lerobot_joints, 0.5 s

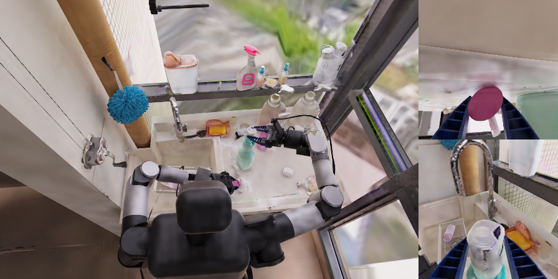R joints -36 -81 21 -72 26 -67 9, 479 -277 287, 44 86 -27, 89 -46 -3, 46. L joints -89 24 -99 -93 -135 -23 45, 332 -207 18, 18 -67 -72, 97 26 0, 36. Camera -138 -32 1265, 52 -3 -85, -8 -100 -1
{"right_j1.pos": -35.8, "right_j2.pos": -81.3, "right_j3.pos": 21.4, "right_j4.pos": -72.2, "right_j5.pos": 26.3, "right_j6.pos": -67.3, "right_j7.pos": 9.5, "right_grip.pos": 45, "left_j1.pos": -89.4, "left_j2.pos": 23.6, "left_j3.pos": -98.6, "left_j4.pos": -93.2, "left_j5.pos": -135.2, "left_j6.pos": -23.2, "left_j7.pos": 44.8, "left_grip.pos": 36}

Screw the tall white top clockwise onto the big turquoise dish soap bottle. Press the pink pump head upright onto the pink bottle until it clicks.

{"right_j1.pos": -35.8, "right_j2.pos": -81.3, "right_j3.pos": 21.4, "right_j4.pos": -72.2, "right_j5.pos": 26.3, "right_j6.pos": -67.3, "right_j7.pos": 9.5, "right_grip.pos": 23, "left_j1.pos": -88.6, "left_j2.pos": 23.7, "left_j3.pos": -98.1, "left_j4.pos": -93.2, "left_j5.pos": -134.9, "left_j6.pos": -23.5, "left_j7.pos": 46.1, "left_grip.pos": 56}
